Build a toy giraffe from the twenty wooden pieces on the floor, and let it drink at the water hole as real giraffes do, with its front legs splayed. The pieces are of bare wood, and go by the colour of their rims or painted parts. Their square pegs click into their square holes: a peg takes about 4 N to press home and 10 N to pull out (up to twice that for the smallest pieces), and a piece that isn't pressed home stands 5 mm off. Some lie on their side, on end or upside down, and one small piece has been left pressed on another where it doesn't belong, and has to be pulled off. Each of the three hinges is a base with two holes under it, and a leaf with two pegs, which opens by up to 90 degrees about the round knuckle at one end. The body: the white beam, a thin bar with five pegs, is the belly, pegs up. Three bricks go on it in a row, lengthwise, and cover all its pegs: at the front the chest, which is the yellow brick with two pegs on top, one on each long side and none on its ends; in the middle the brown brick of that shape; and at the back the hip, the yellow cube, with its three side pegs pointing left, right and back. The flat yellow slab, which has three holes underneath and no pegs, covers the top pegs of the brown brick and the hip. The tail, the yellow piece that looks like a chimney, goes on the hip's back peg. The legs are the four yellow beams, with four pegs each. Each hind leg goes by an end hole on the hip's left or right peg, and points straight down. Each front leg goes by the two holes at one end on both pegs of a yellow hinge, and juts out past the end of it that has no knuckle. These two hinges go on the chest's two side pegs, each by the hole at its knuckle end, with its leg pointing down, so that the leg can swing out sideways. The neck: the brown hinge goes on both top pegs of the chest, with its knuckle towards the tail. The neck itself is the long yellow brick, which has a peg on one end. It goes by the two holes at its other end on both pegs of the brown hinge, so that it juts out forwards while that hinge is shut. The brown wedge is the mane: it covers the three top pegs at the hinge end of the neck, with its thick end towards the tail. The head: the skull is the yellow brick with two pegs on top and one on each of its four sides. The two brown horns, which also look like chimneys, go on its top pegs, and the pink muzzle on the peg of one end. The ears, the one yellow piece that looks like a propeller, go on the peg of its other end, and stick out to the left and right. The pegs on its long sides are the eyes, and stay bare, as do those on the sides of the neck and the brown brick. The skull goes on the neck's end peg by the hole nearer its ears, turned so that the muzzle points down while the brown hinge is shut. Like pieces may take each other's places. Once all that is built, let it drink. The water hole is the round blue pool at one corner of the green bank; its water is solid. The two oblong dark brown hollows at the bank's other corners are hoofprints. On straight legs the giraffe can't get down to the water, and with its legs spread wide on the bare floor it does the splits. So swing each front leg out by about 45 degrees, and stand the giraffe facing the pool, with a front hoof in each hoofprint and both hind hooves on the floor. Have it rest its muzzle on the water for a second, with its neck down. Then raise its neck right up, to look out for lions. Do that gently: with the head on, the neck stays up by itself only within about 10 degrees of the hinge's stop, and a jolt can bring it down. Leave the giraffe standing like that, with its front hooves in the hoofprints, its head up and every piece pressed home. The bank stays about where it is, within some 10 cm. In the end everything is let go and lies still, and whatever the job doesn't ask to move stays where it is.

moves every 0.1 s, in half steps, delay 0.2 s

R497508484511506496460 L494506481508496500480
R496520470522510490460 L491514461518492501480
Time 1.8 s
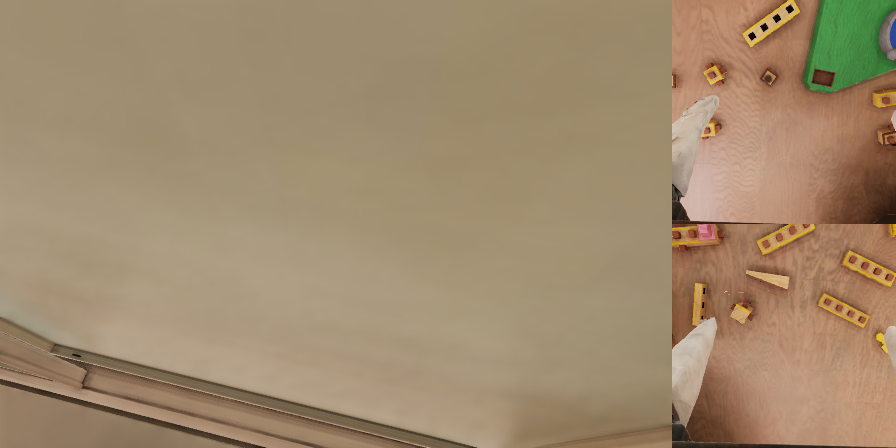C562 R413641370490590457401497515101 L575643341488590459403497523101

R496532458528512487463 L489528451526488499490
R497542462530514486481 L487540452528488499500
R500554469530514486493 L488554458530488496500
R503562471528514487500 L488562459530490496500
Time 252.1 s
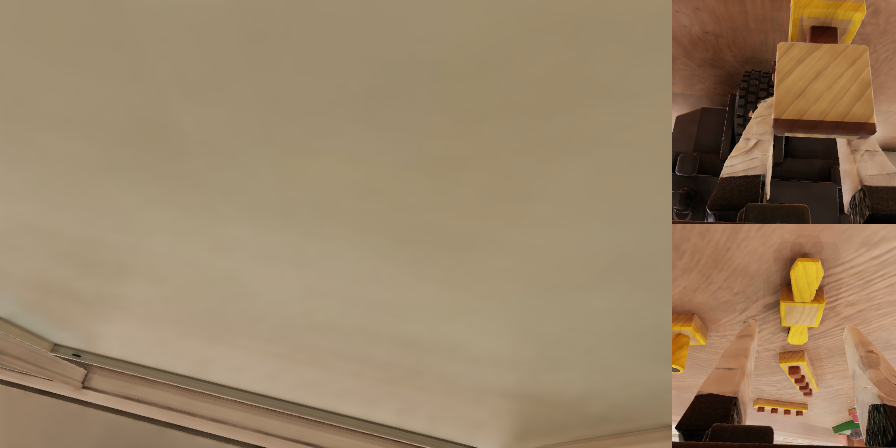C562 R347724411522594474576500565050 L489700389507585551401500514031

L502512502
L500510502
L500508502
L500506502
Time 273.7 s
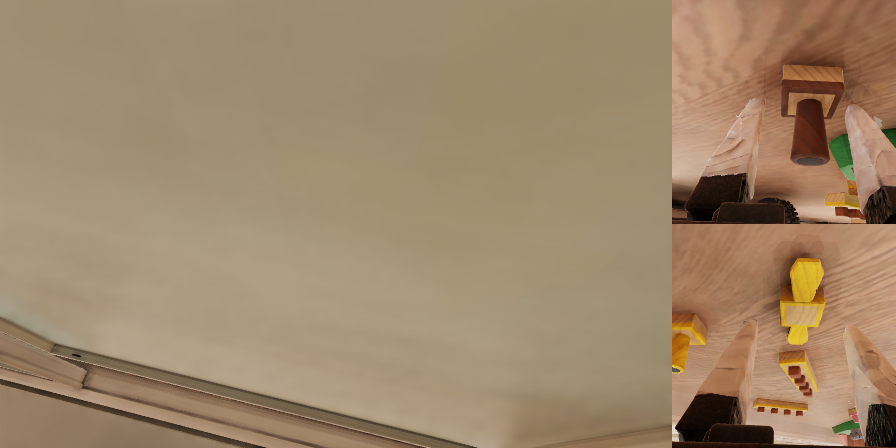C562 R347724411522594474576500565050 L585732343476594526427500431045

L500502498500500500470
L500502498500500500470
L500502498500500500470
hold
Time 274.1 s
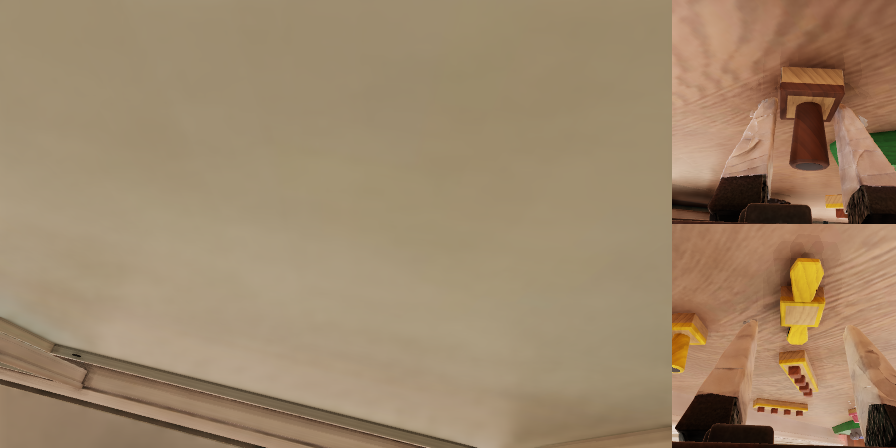C562 R347724411522594474576500565050 L585732344476594526427500431030

hold
hold
hold
L502484498
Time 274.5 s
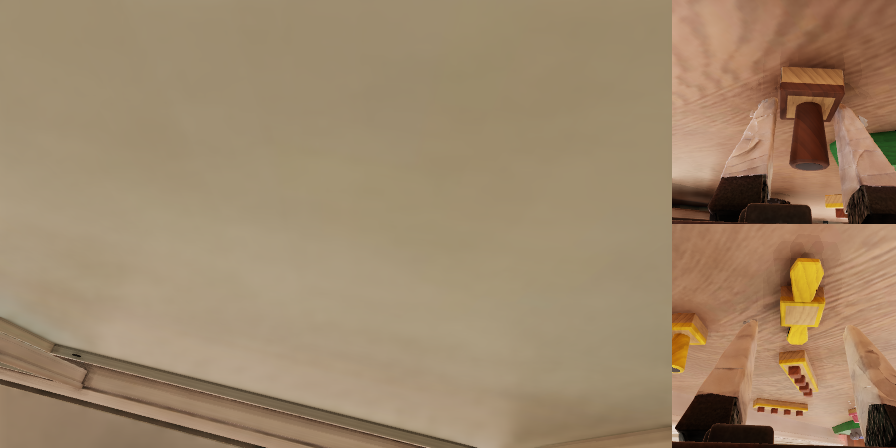C562 R347724411522594474576500565050 L585732344476594526427500431030

L504464497
L505448513502500500490
L504442530506500501490
L504460573517502505490
L505480601524502508490
L505488623528500507490
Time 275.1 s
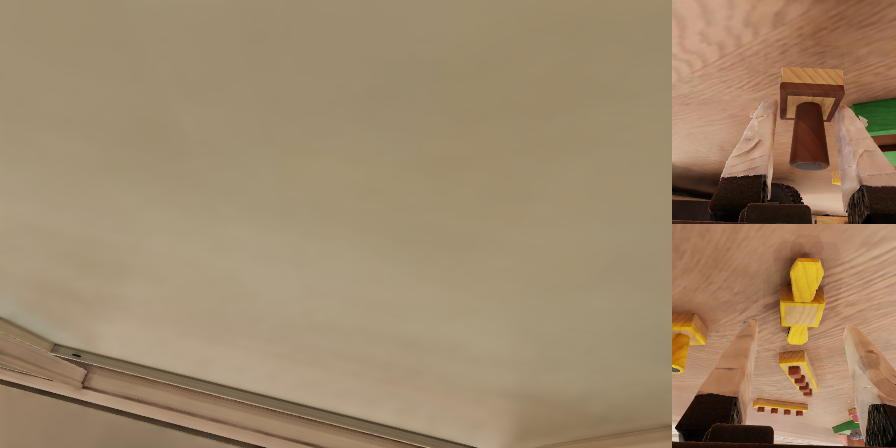C562 R347724411522594474576500565050 L585725348475593529426502432030

L505484633530500509490
L501476634532500508490
L501470632532498508490
L496462627530498511490
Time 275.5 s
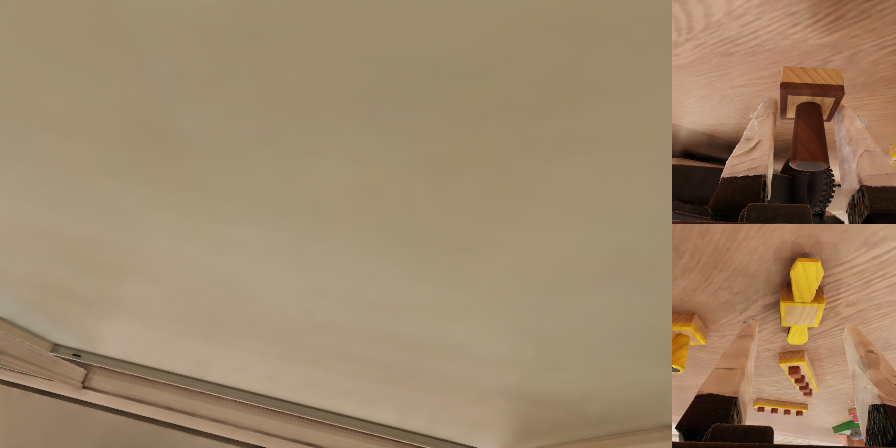C562 R347724411522594474576500565050 L586722368471586543424507435030

L493456625530496511490
L499458604526490507490
L508462584521486504490
L539488521504474491490
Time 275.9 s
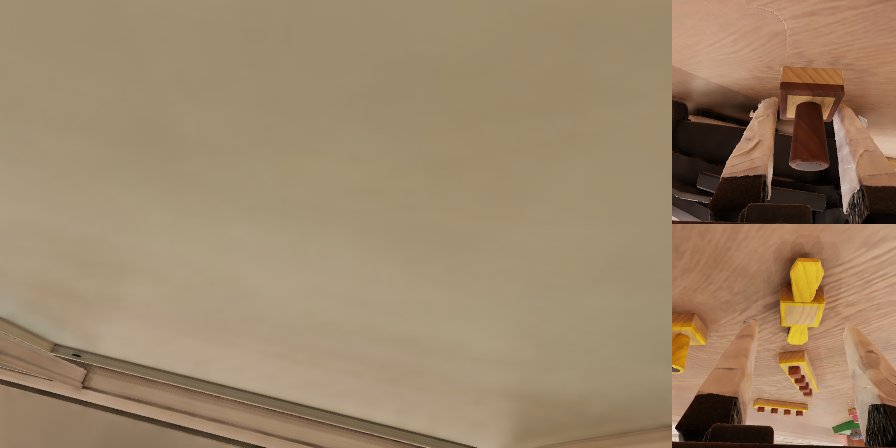C562 R347724411522594474576500565050 L585716389465575557424512436030

L561510468488462480490
L583520433477458474490
L587518424475460476490
L594508425476460478490
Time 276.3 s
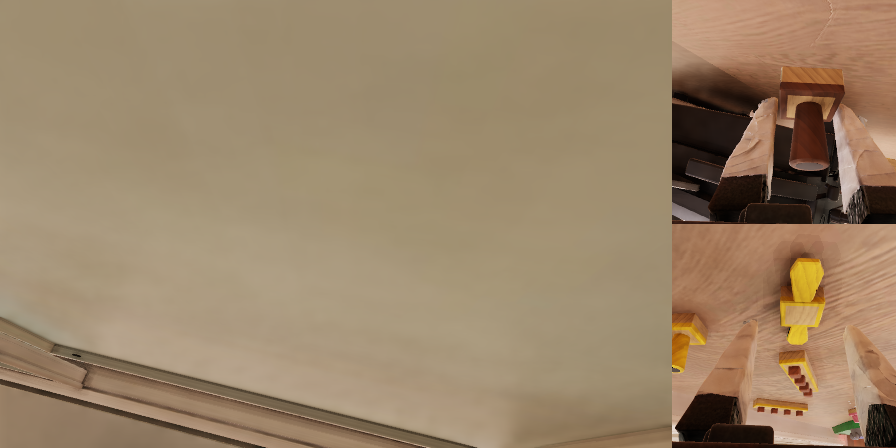C562 R347724411522594474576500565050 L593715392459577549439517422030

L596500425476462480490
L596490427478460480490
L593484423476460482490
L578492436481466487490
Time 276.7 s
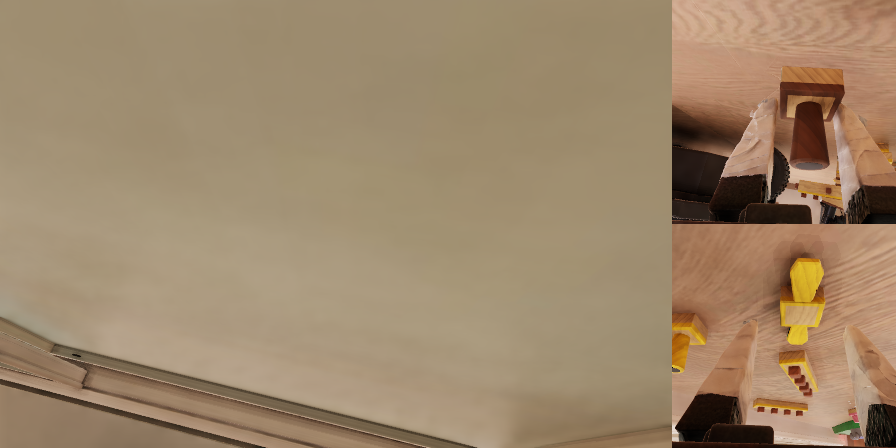C562 R347724411522594474576500565050 L610717377460589524467510406030

L566502449484472491490
L533514469491486496490
L510522490
L498514500
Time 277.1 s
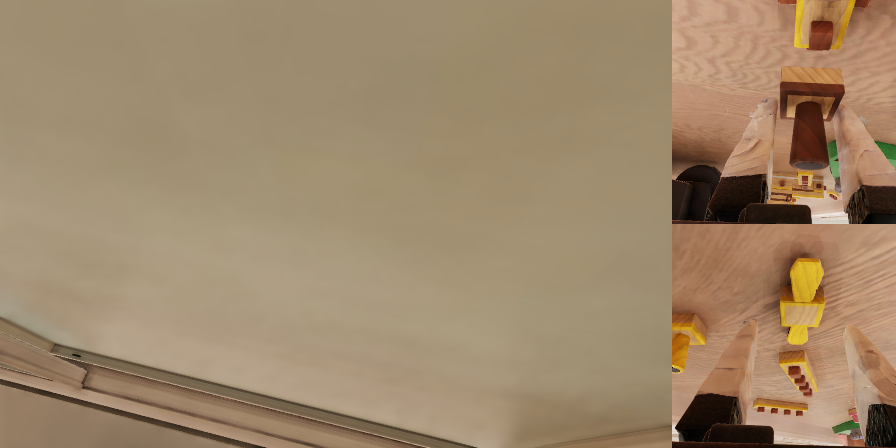C562 R347724411522594474576500565050 L625716365465593504490501400030

L496506503
hold
hold
hold
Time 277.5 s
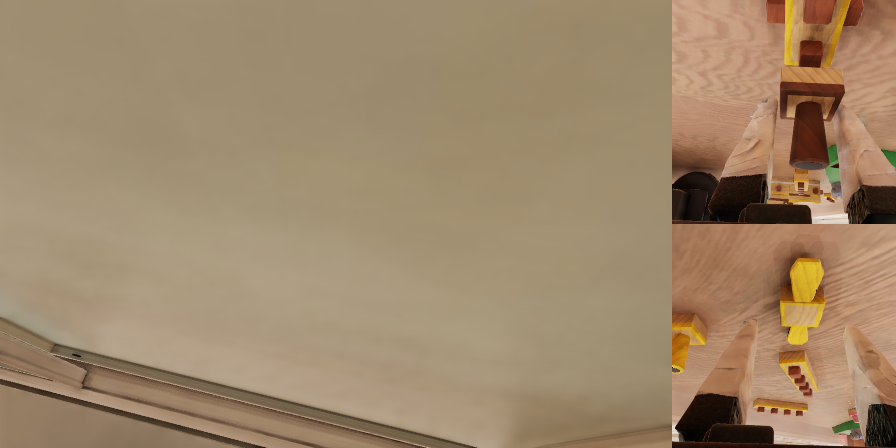C562 R347724411522594474576500565050 L625719365465593504490500400030

L504502501
L506506501
L506508501
L502506502
L500506500
L498506500
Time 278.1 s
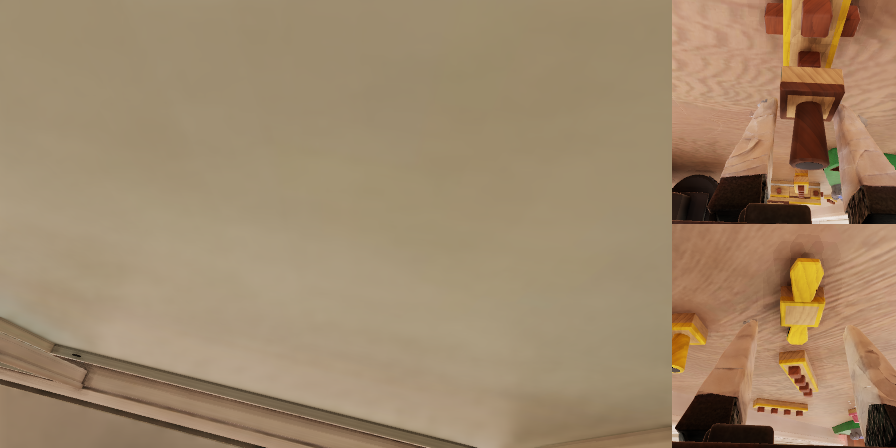C562 R347724411522594474576500565050 L626720365465594503490500400030

L498506500
hold
hold
hold
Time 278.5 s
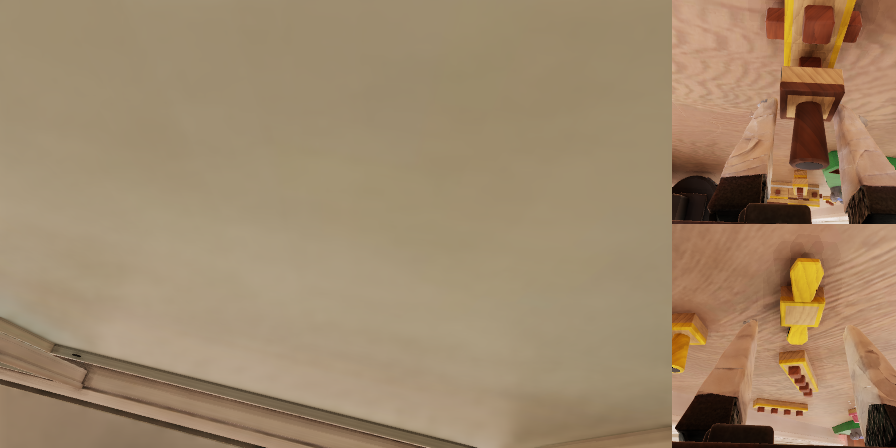C562 R347724411522594474576500565050 L626721365465594503491500400031

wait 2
L498502498
hold
L500502500
L500502500
hold
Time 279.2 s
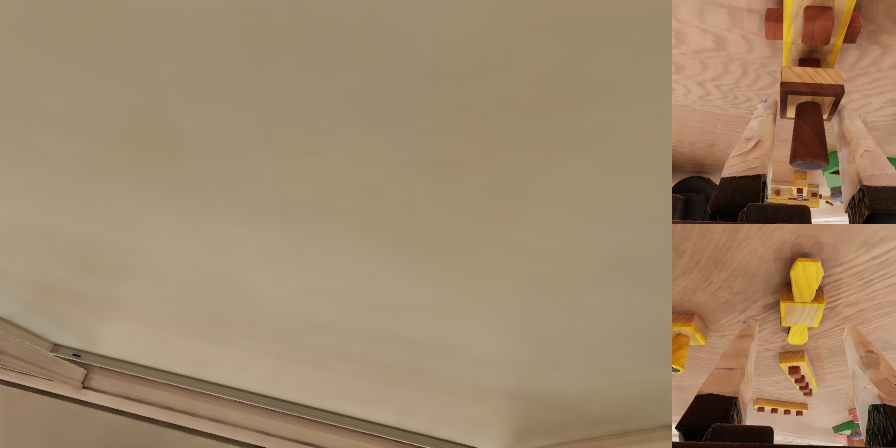C562 R347724411522594474576500565050 L626721365465594503491500400031

L500504500
hold
L500504500
hold
L500504500
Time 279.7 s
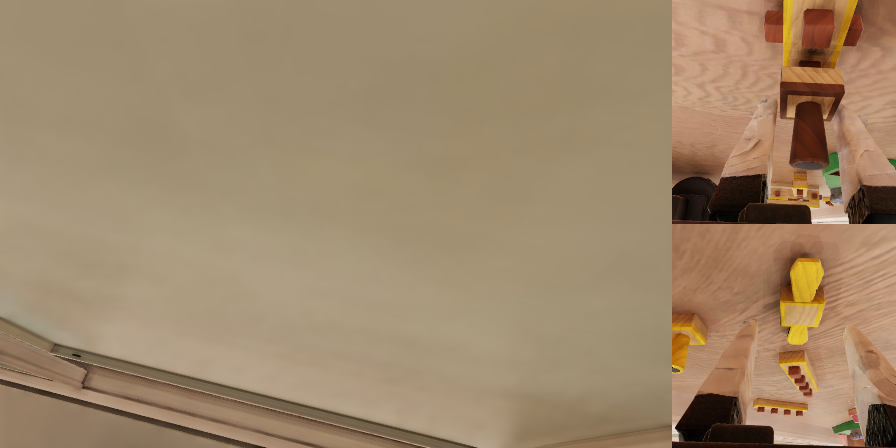C562 R347724411522594474576500565050 L626721365465594504491500400031

L500504500
L500506500
L500508500
L500506500
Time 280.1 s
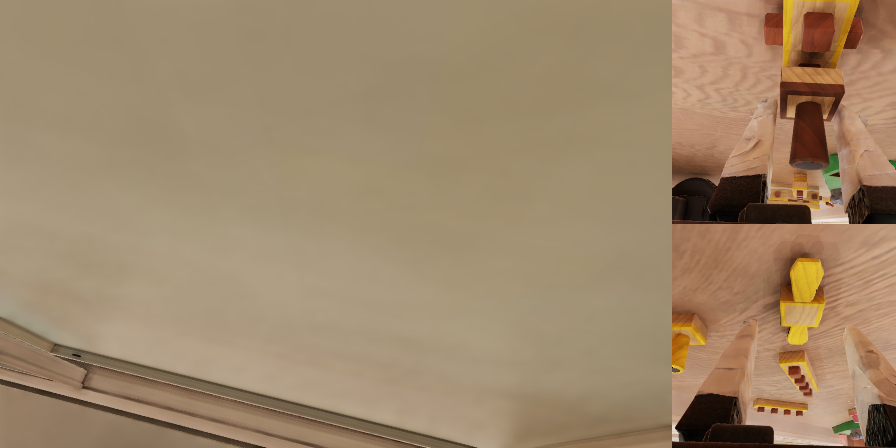C562 R347724411522594474576500565050 L626722365465594503491500400031

hold
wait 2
L500506500
L500512500
L500510500
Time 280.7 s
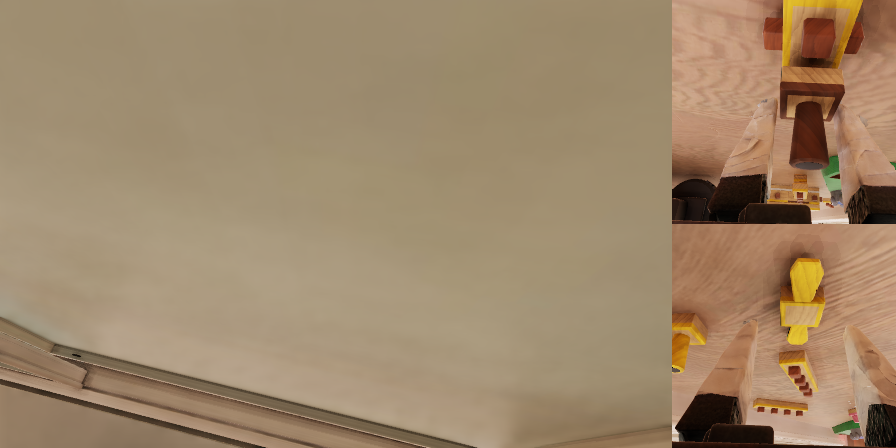C562 R347724411522594474576500565050 L626723365465594503491500400031

L500510500
L500512498
L500510498
L500508498
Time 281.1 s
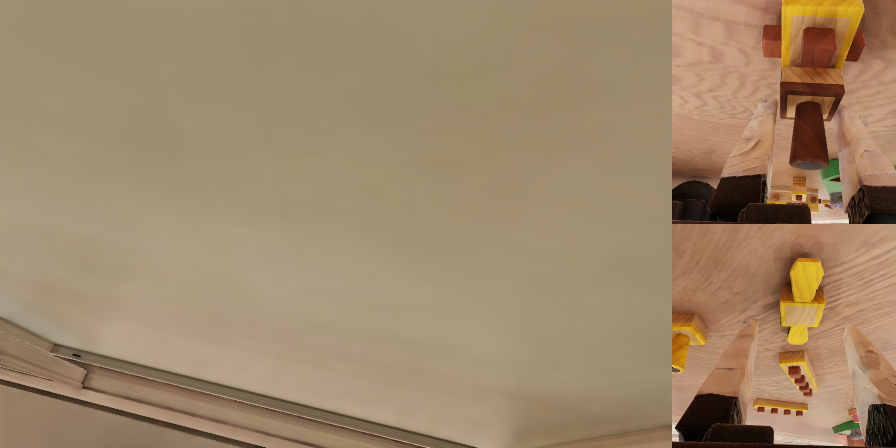C562 R347724411522594474576500565050 L626724365465594503492500400031

L498508498
L498508498
L498508498
L500508498
L498508498
L498508498
L498508498
L500508498
L498508498
L498508498
L500508498
L500504500500502500519
L500500500500500500519
L504490499500500500515
L506478497
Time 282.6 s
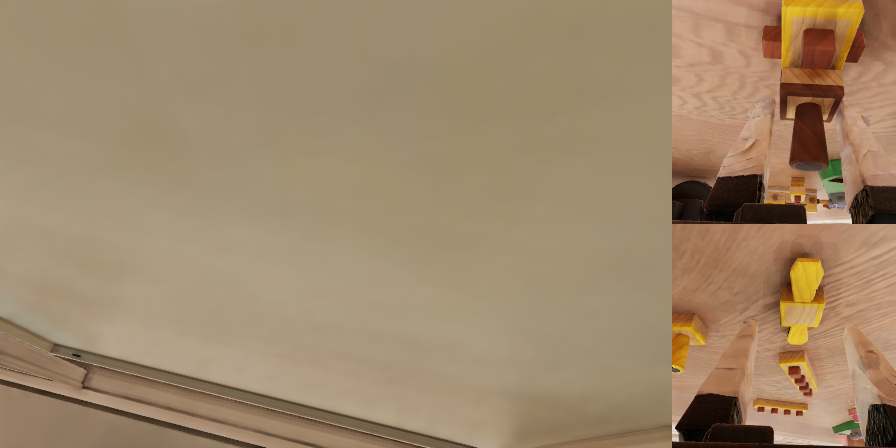C562 R347724411522594474576500565050 L626725365465594503492501400040

L507468497
L509460494
L509456494
L511456492
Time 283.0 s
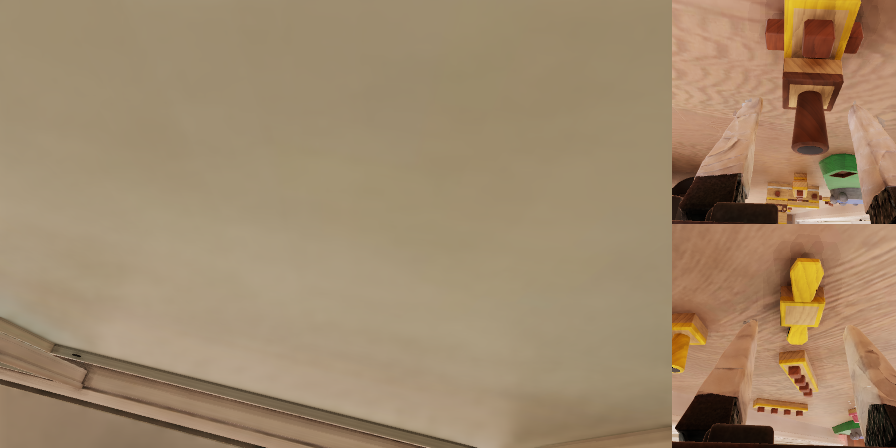C562 R347724411522594474576500565050 L627721365465593504491501400048

L526452477497502505500
L540450462496508511500
L556456430496510511500
L558458410499510514500
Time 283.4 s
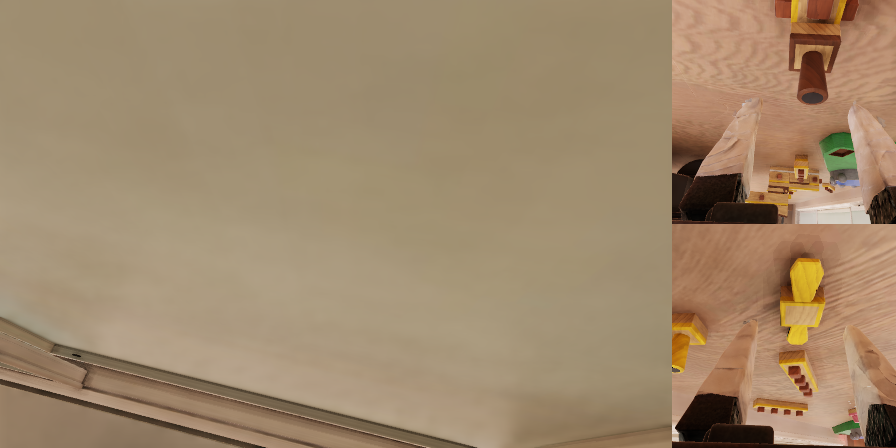C562 R347724411522594474576500565050 L629712365461592505490501400048

L549480393504510511500
L541498380508508509500
L547522381503516507500
L552542399496524509500
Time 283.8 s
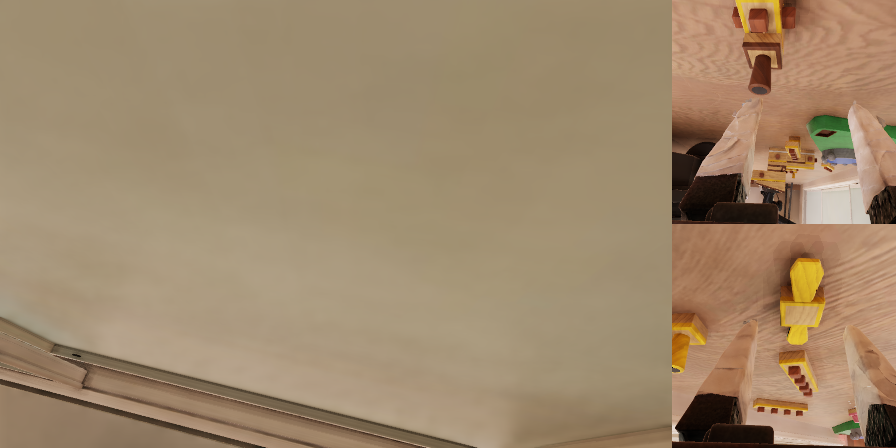C562 R347724411522594474576500565050 L638708351455589509486502401048

L545552435497520507500
L537554460499514504500
L515544485501506504500
L503534504
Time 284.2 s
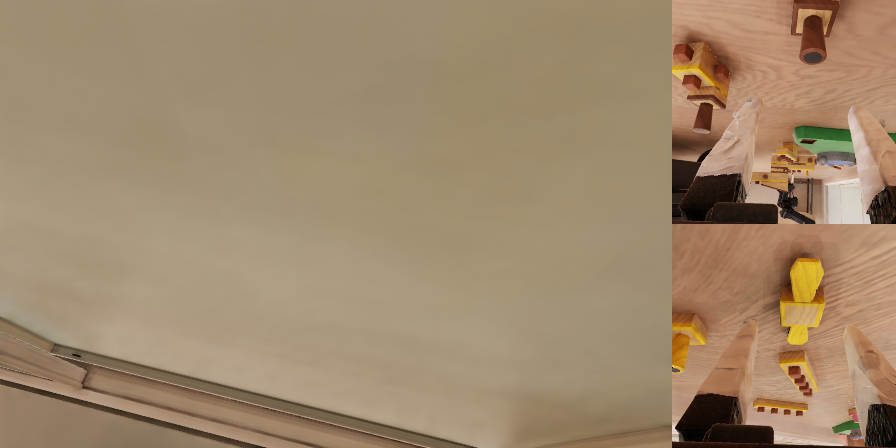C562 R347724411522594474576500565050 L647714332453587514472500404048

L496518511
L499506506
hold
hold
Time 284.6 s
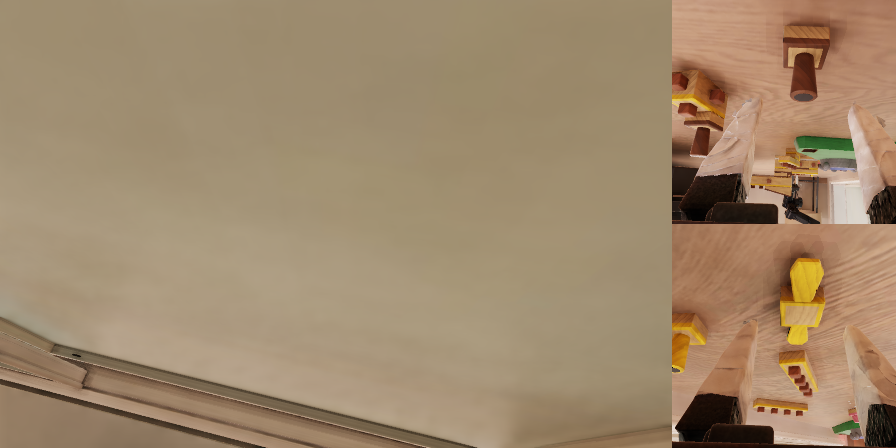C562 R347724411522594474576500565050 L648720331452586515470500404048

hold
L494520503
L489536504
L485536507
L487530507
L493526505
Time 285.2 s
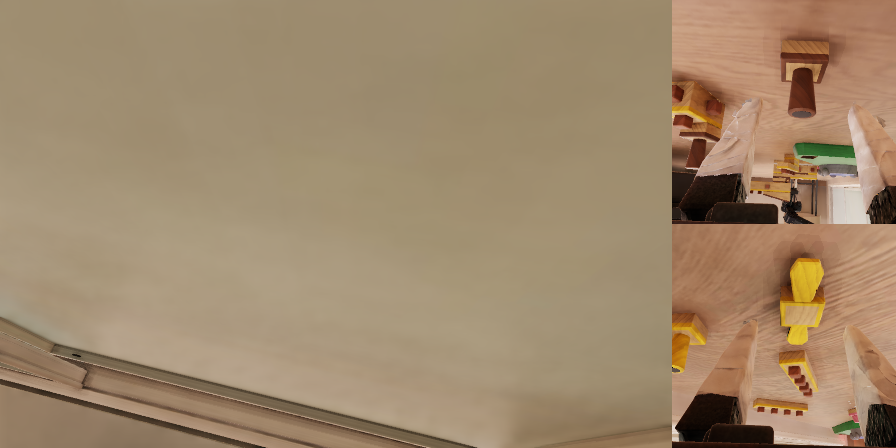C562 R347724411522594474576500565050 L647724331452586515471500404048

L493522505
L495514505
L495512505
L494514503
